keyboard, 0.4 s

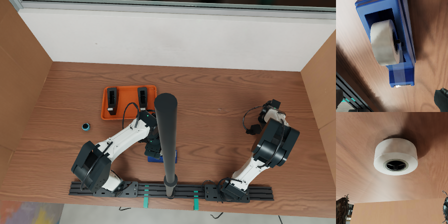R 531 949 346, 50 84 -21, 38 1 92, 85. L -29 890 281, 23 96 -16, 31 8 95, 92. Camera 1025, 1 88 47, 100 -1 0

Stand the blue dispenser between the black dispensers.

L> d1
